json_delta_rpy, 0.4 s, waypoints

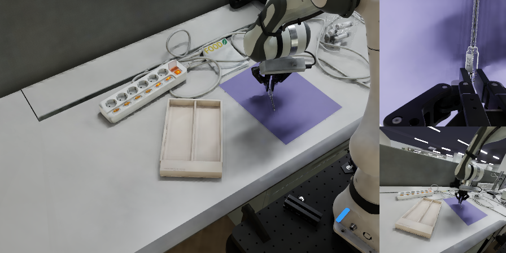R 509 -136 33, -2 -2 -100, 51 86 -2, 13. Camera -228 680 1115, 53 -35 -77, -56 -83 0

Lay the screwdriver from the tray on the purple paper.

{"arm": {"position": {"x": 12.8, "y": -4.9, "z": -13.2}, "rotation": {"roll": 0.8, "pitch": -0.7, "yaw": 1.0}, "grip": 0.00}}
